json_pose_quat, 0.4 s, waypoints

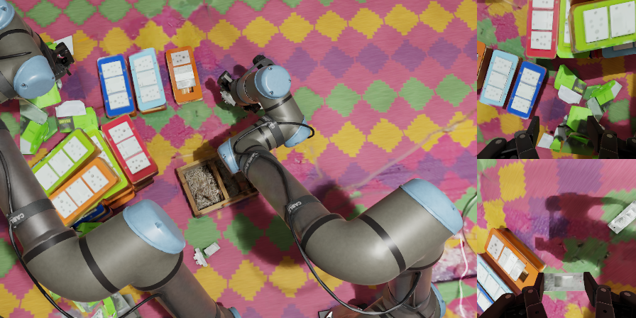R 701 -20 109, 30 27 -91, -70 -59 -40, 56. L 753 415 275, 0 1 -100, -44 90 1, 66. Camera 228 41 1315, 23 -4 -97, -16 -99 0
{"right": {"position": [0.701, -0.020, 0.109], "rotation": [0.189, -0.887, 0.413, -0.082], "gripper": 0.056}, "left": {"position": [0.753, 0.415, 0.275], "rotation": [0.000, 0.228, -0.974, -0.003], "gripper": 0.066}}

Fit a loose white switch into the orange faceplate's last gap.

{"right": {"position": [0.742, 0.044, 0.089], "rotation": [0.109, -0.951, 0.170, -0.237], "gripper": 0.046}, "left": {"position": [0.753, 0.415, 0.274], "rotation": [0.001, 0.222, -0.975, -0.003]}}
